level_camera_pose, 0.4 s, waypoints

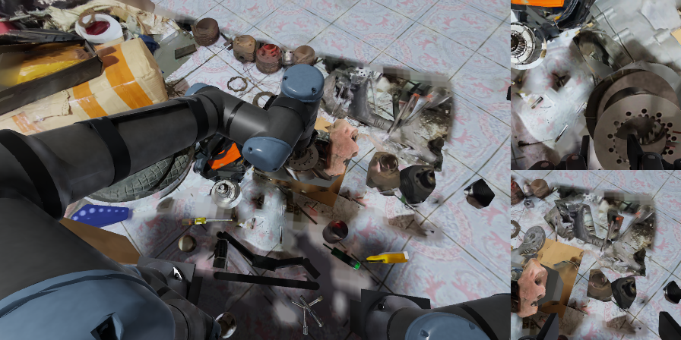R 402 343 250, 8 89 45, 99 -1 -15, 88. L 59 681 319, 0 100 0, 85 0 53, 37. Camera 1008, -6 92 38, 100 7 0
R600586312508589545599499485088 L515670330500600500585500553037

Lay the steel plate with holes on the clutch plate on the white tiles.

L515673329500600500585500553038
